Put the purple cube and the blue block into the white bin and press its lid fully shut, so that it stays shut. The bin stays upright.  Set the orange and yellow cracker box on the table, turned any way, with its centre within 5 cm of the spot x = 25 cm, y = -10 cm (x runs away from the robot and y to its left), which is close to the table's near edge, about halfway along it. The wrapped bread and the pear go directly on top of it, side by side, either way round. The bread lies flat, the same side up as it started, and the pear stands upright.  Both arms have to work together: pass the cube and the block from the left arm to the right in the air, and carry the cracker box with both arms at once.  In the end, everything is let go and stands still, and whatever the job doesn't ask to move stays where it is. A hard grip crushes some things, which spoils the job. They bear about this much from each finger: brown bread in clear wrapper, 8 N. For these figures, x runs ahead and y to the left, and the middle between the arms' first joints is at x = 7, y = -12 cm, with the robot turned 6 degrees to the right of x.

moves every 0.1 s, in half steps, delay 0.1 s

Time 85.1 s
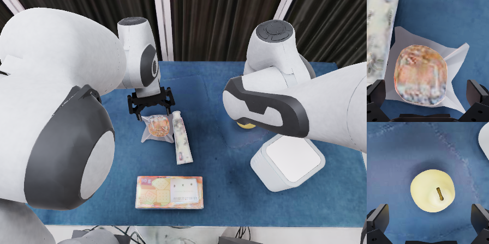C568 R555684336513599500501499400085e561551243 L476701332508593464403499476084e456560270

hold
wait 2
L501500499500492500500
L501500499500484500500
L499502499500470500500
L496504496497460500500
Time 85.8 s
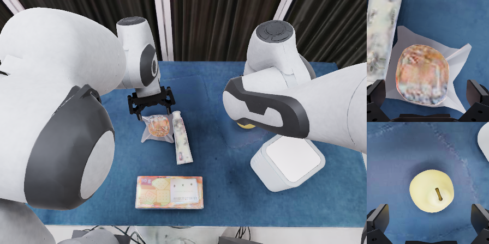C568 R555684336513599500501499400085e561551243 L476701333511593465404500471084e456560270

L495504494497454500500
L493504493497450500500
L492502494497448500500
L493500493496446498500
L493498493496446498500
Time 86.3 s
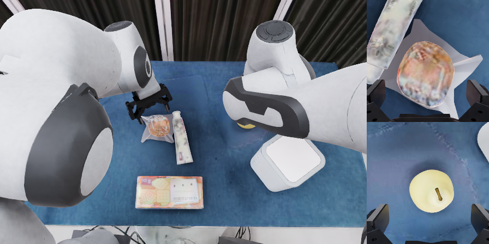C568 R555684336513599500501499400085e561551243 L476703333521592468417500444084e455560270

L493496493496446498500
L495494491497450497500
L495492491497452497500
L498498489497464497500
L499502487497476497500
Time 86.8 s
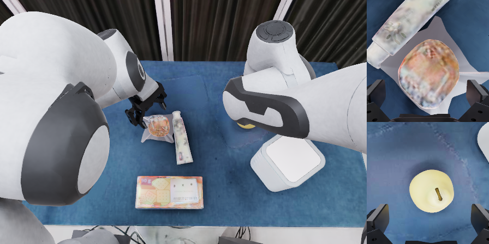C568 R555684336513599500501499400085e561551243 L476705333531592475438499422084e454560270

L500502489499486499500
L503504489499490499500
L507508490499494499500
L510510490
L510514490
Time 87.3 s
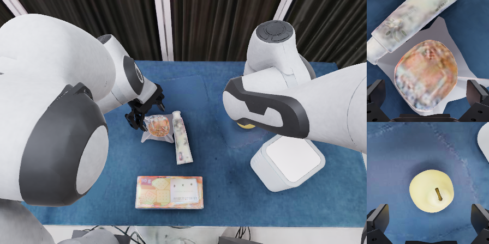C568 R555684336513599500501499400085e561551243 L476707332532591476442499418084e454560269

L510518490
L507516493
L504514496
L503512497
L503510500
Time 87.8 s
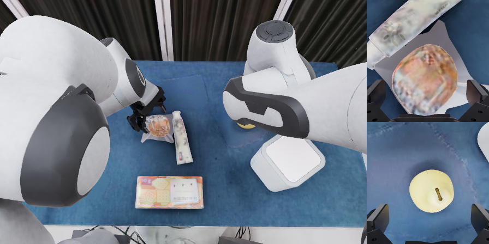C568 R555684336513599500501499400085e561551243 L477708331533591476443499418084e454560270

L503508500
L501506501
hold
hold
L501498504
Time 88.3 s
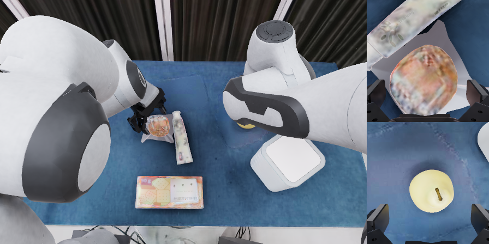C568 R555684336513599500501499400085e561551243 L477709330533591475443498418084e454560271

L501498504
L501498504
L501498504
hold
hold
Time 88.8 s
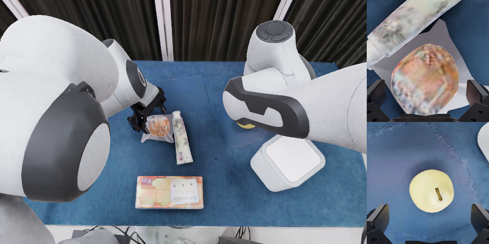C568 R555684336513599500501499400085e561551243 L477709331533591476443499418084e454560271

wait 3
L502508496
L506516495
L506516495
L506518495
L506518497
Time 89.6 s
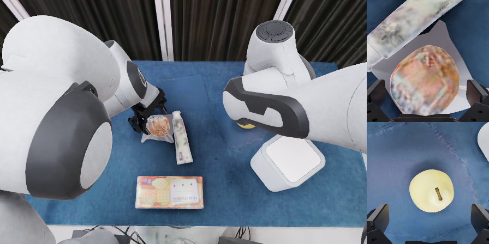C568 R555684336513599500501499400085e561551243 L478710330534591475443499418084e455561272

L507518499
L506518500
L506518500
L504514502
L501508501
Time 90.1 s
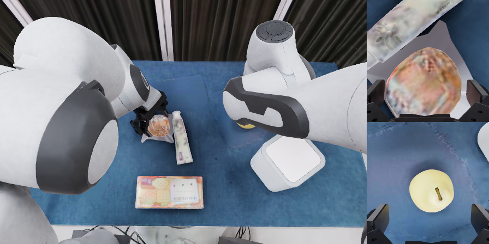C568 R555684336513599500501499400085e561551243 L479713329534591475443498418084e456562273

L500504503
hold
L501500504
hold
hold
hold
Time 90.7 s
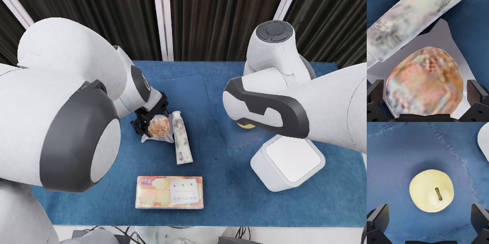C568 R555684336513599500501499400085e561551243 L479714329533591475443499418084e456563274

hold
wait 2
L499498499500500500494
L499496499500500500494
L499496499500500500487
L499494499500500500492
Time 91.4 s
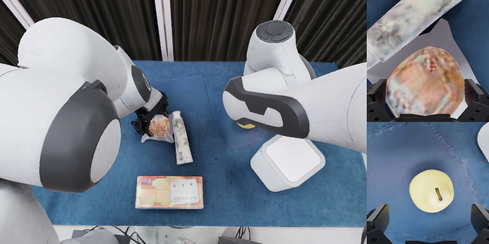C568 R555684336513599500501499400085e561551243 L479714329533591476443499418077e456563273

L499494499500500500493
L499494496
L496478496
L493460496
L490442495
L489426494
L489434488
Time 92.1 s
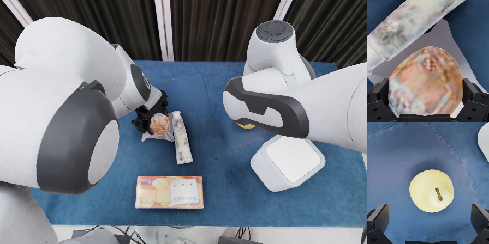C568 R555684336513599500501499400085e561551243 L479711331534591477443501418071e456562272

L488446481
L488464476
L487476471494502505500
L487482471494502505500
L487482474494502505500
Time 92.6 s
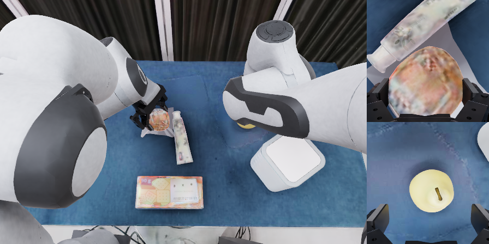C568 R555684336513599499501499400085e561551243 L479707332534591478444501417071e454559269

L491482478
L496482487
L500488492
L503494497
hold
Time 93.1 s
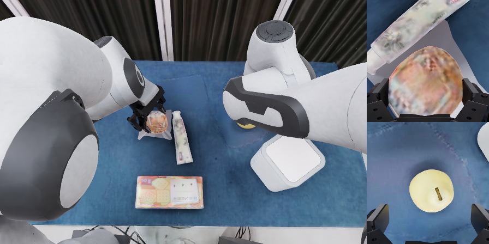C568 R555684336513599499501499400085e561551243 L478704329533591476443499418071e453558266

L500506503
L498508504
L498508504
L498508504
L498508504
L498508504
L498508504
L498508504
L498506504
L500504506
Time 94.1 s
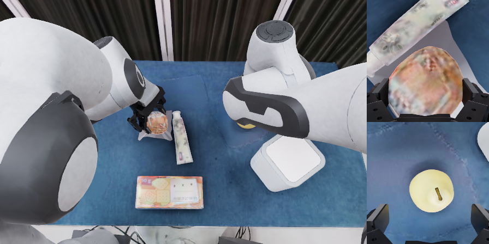C568 R555684336513599499501499400085e561551243 L478704328533591476443499418071e453557266

L501502507
L501500507
L501500507
L500500506
hold
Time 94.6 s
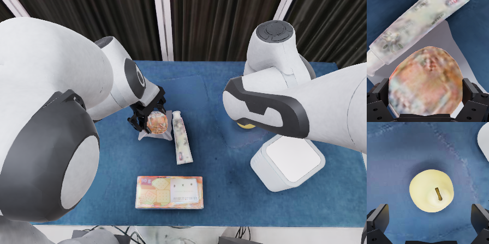C568 R555684336513599499501499400085e561551243 L478704329533591476443498418071e453558267

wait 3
L499498487501506499500
L499494476501514499500
L499490452500528500500
L500484429500540500500
L505476408499548499500
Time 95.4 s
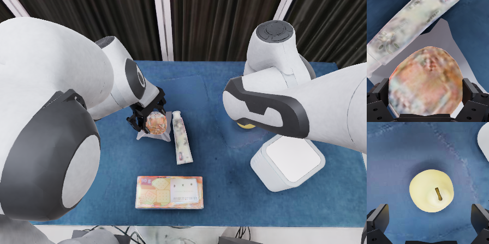C568 R555684336513599499501499400085e561551243 L476705327529592473435498424071e453557266

L511466394499550496500
L511456389499552496500
L511452386500554494500
L508450386500554494500
L505452386500554494500
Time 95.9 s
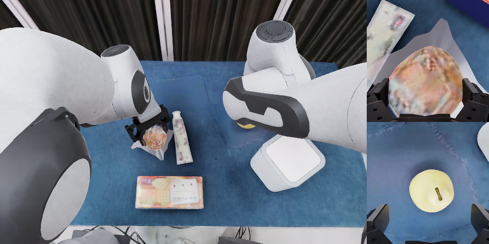C568 R555684336513599499501499400085e561551243 L477703312518592464414497449071e452554260

L504454384499554496500
L503456385499554496500
L503458385499554496500
L501460387500554494500
L501460387500554494500
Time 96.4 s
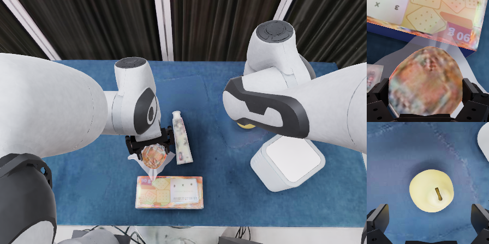C568 R555684336513599499501499400085e561551243 L478699296505591459402497481071e448550249

L498460387500554494500
R503528492 L498462390499554496500
R506556480 L497464394500552497500
R508560479 L494470415500540497500
R510576485 L493478425500538497500
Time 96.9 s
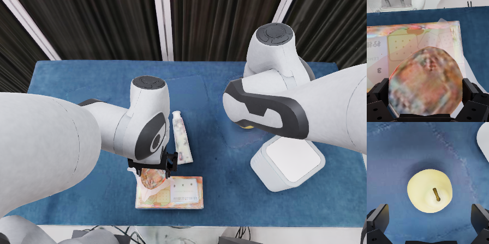C568 R554686334512599499501499400085e562551244 L478695282494591458400498510071e445547240

R513576493 L491486435500536497500
R515562502 L489490447500530497500
R515558508 L492504453501520499500
R515550510 L490514460501512499500
R514544512 L491522464501508499500
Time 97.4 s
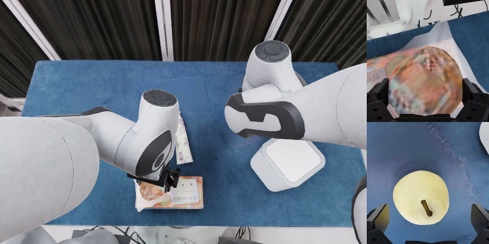C568 R555697332510599498502498400085e563554250 L478695274488591460404499526071e443547235

R511532512 L493518471
R509524513 L495520477
R509520516503500494500 L496522481
R508518517503500494500 L498524483
R509518519503500494500 L498528483
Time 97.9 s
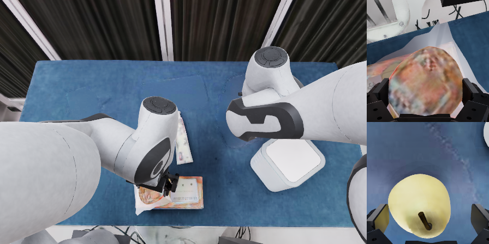C568 R556701332510599498502498400085e564556254 L477697272487591461404499528071e443547236

R509520519503500494500 L499530482
R509520519503500494500 L501530483
R508518517503502494500 L502524482
R507516516503502494500 L502518482
R507514516503502494500 L503512483
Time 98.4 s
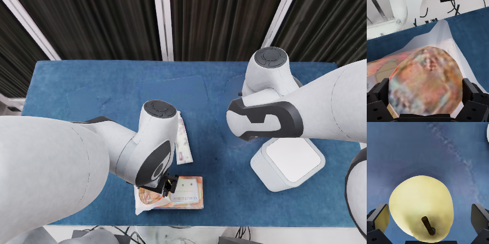C568 R556702332510599498501497400085e564556255 L477701272486591461404498529071e445547238

R508512514503500494500 L505508485
R508510514503500494500 L505506485
R505510512 L505504487
R501508507 L502502490
R497506506 L502500496
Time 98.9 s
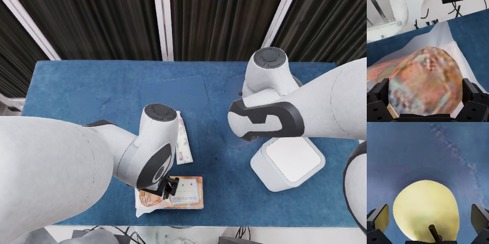C568 R558703334512599499501498400085e564557256 L477702270487591461404499530071e446547239

R496502501
hold
R500496500
R501496499
R503496497
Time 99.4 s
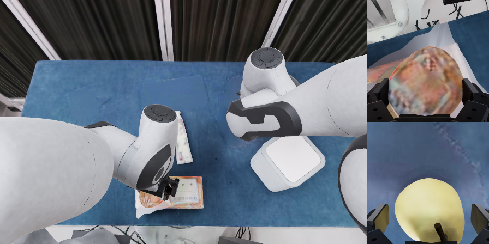C568 R557704334513599499501499400085e564558257 L477702270487591460404499529071e446547239

R503496497
R503496497
R501496499
R500496497
R500496497
R500496497
R500496497
R500496497
R500496497
R500496497
R500496497
R500496497
R502498496
R502500496
R500500494
R500500494
R500498494500500500460 L500500500500498500514
R502496496500500500460 L499500499500498500514
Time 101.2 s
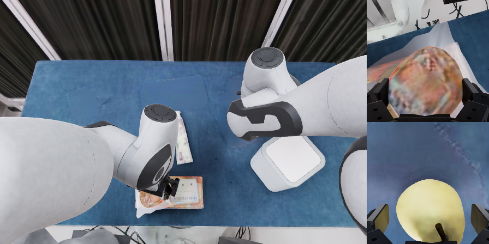C568 R557704334513599499501499400084e564557257 L478702270487591461404499529072e446547239

R500496497500500500460 L499500499500500500513
R501498499500500500474
R500500497500500500479 L501478510
R499502499500500500479 L504454519
R495476494500500500479 L494424541
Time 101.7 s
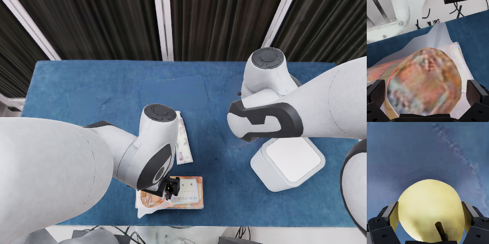C568 R557703334513599499501499400063e564557255 L478701271488591461404500529084e445547237

R489450491 L481400559
R470442468 L451408570
R452442446 L427428574
R439452426 L410450568
R434462414 L404466562500502506500
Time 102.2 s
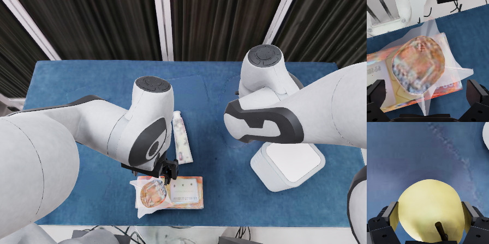C568 R553696330514599500503500400063e562553249 L475686282491592461404502528084e438546231

R431470411498504504490 L407472559498502507500
R429474413498506504490 L409472560498504507500
R447480437500506503490 L429478544500504508500
R448480439500506503490 L429478544500504508500
R444480437500506503490 L425478545498504510500
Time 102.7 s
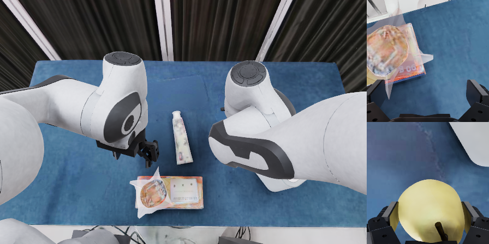C568 R542692316514599500504499400063e558549236 L463681291492592461404503527084e435546230

R436478428498506504490 L418474552497504508500
R447480443500506503490 L428480543497504508500
R444478440500506503490 L432484539497504508500
R441476437500506503490 L438490533498504510500
R436476428500506503490 L439490532497506511500
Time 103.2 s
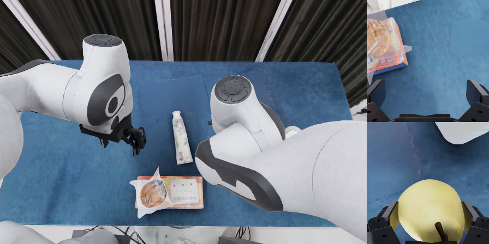C568 R534690305514599499503499400063e555547227 L455677298493592462404503527084e434546230

R447478443501504504490 L447494525497504511500
R444478440 L456498517495504510500
R443476436501506504490 L464504511495504510500
R436474428500506503490 L466506507494504511500
R447478443 L467508506494504511500
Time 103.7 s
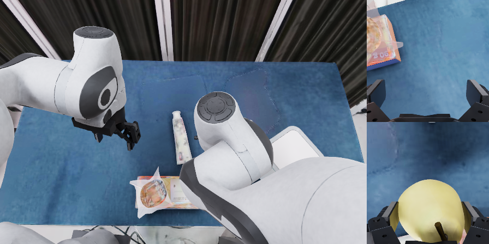C568 R525688295514599499503499400063e554547218 L452676301493592463404503527084e433546230

R443476441 L469508507494504511500
R440476436501504504490 L474508508495504510500
R432476427501504504490 L483506508497502506500
R444480440501504504490 L491504505
R443482439501504504490 L497502503
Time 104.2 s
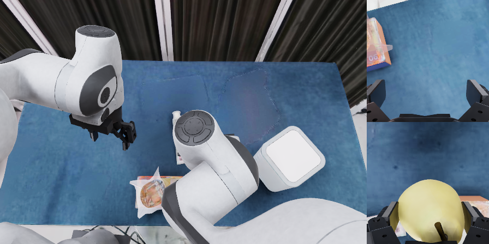C568 R515685283515599499503499400063e555547209 L448677301488591461404500529084e434546232

R445486441500506506490
R445490441500506506490
R454506450500504506490 L502496496
R463518463498504504490 L502496496
R471524472498504504490 L502496496
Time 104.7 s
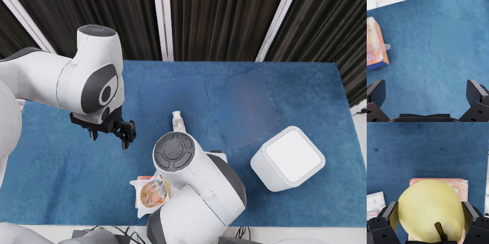C568 R509685274515599500503500400063e555547203 L448677302487591460404499529084e435546233

R475522485498504507490 L502496496
R475524491498504507490 L502496496
R475526493497504508490 L502496496
R475530493496504507490 L502496496
R473532495496504507490 L502496496
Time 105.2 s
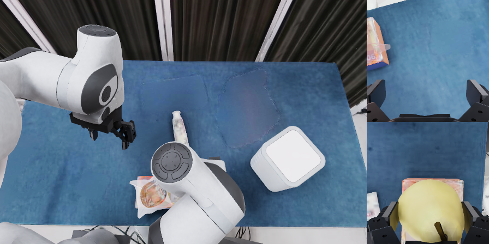C568 R509687273515599501503501400063e555547204 L448677302487591460404500529084e435546233

R473534495496504507490 L502496496
R476534498497504506490 L502498496
R477528499496504504490
R480520502496504504490 L502502496
R480514505 L500504497
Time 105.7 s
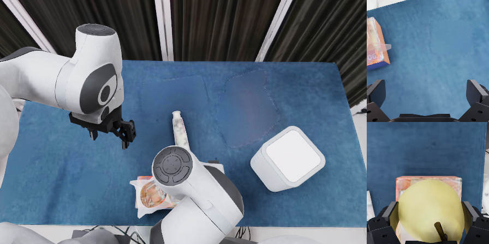C568 R508690272514599500503500400063e554547207 L448676302488591461404500529084e434546232

R480512508
R480510508
R480510508
R480510505
R483506505
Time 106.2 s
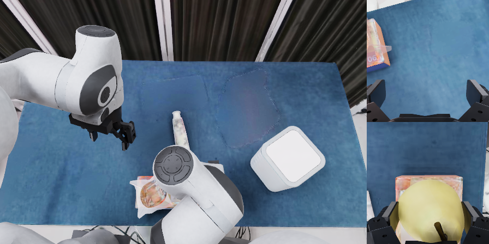C568 R507691272513599500502500400063e553547209 L448676301488591460404500529084e434546232

R487504504
R491500503
hold
hold
R504496499
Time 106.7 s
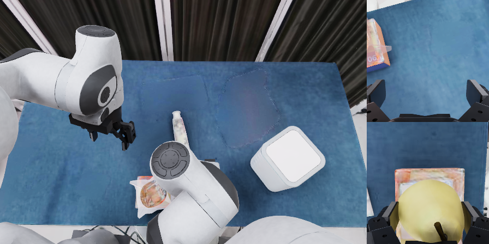C568 R505692272512599498501498400063e552547212 L448676301488591460404500529084e434546232

R504496499
R504496499
R506496500
R506496500
R504496499
R504496499
R504496499
R504496499
R504496499
R504496499
R504498499
R506498497
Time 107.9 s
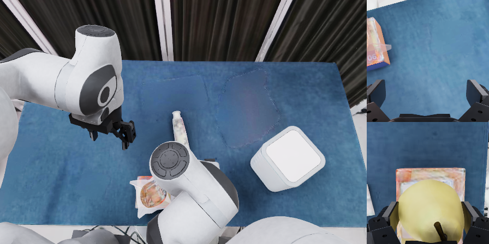C568 R505692273512599499501499400063e552547212 L448676301488591461404500529084e434546232

R506500497
R503500497
hold
hold
hold
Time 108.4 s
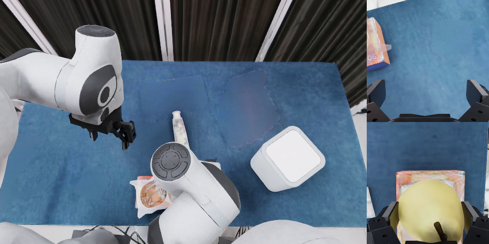C568 R506692273513599499501499400063e552547211 L448676301488591461404500529084e434546232

hold
R497500500500500500522
R497500500500500500522
R497500500500500500522
R497500500500500500515
hold
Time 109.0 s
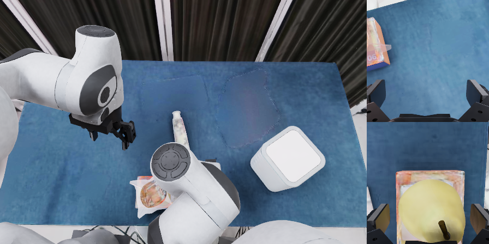C568 R506692272513599499501499400085e552547211 L448677301488591461404500529084e434546232

hold
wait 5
R496478501
R493454501
R487414501
R483380502
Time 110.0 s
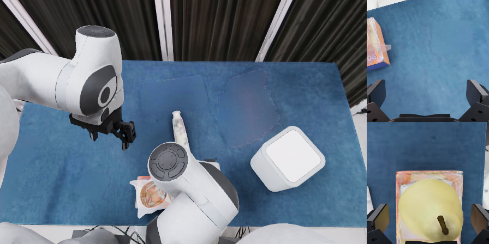C568 R506688272515599499501499400085e554548206 L448677301488591461404500529084e434546232

R479358501
R477348499500498508500
R480368496498498510500
R482390495495498510500
R486436494495498510500
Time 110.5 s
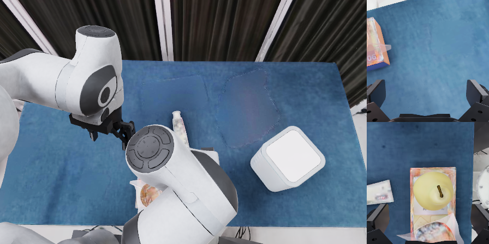C568 R503663274517599503500503400085e561550191 L448677301488591461404500529084e434546232

R488472492493498510500
R489498491490496510500
R490506490488496508500
R489508491488496508500
R489508491488498508500
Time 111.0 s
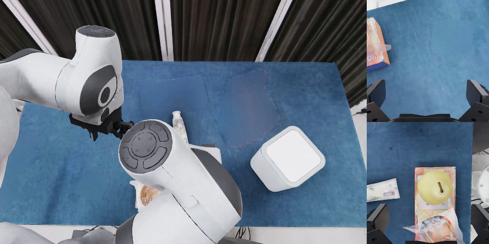C568 R503659273516599503500503400085e564552186 L448677301488591461404500529084e434546232

R490506493490498507500
R493506496493498504500
R494506500
R494506500
R496504501
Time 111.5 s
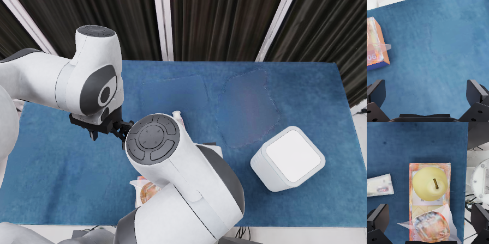C568 R502659273513599500501499400085e564552187 L448677301488591461404500529084e434546232

R496502501
R494498503
R494498503
R496496504
hold
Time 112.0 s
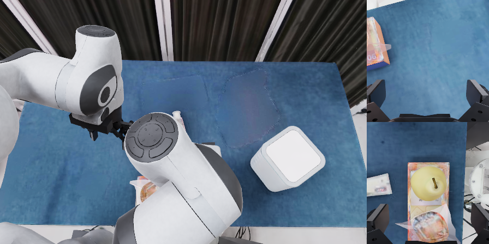C568 R502660273513599499502499400085e563551188 L448677301488591461404500529084e434546232

hold
hold
hold
hold
hold
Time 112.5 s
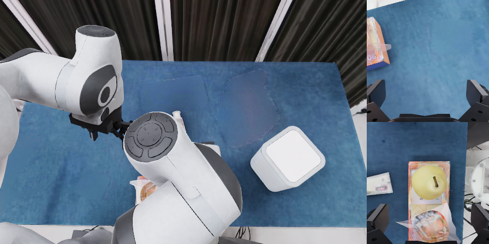C568 R501659273513599499502499400085e563551188 L448677301488591461404500529084e434546232

hold
hold
hold
hold
hold
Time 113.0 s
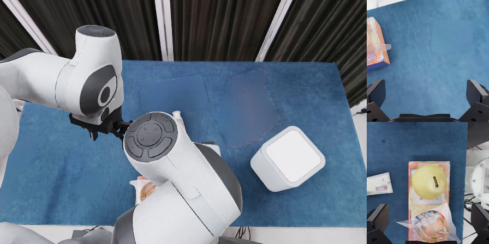C568 R501659273513599499502499400085e563551188 L448677301488591461404500529084e434546232

hold
hold
hold
hold
hold
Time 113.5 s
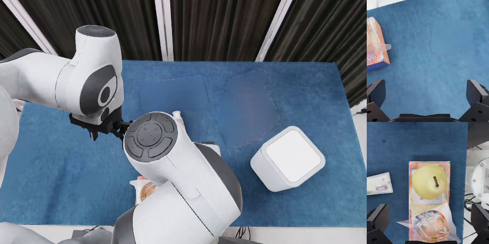C568 R501659273513599499502499400085e563551188 L448677301488591461404500529084e434546232

done
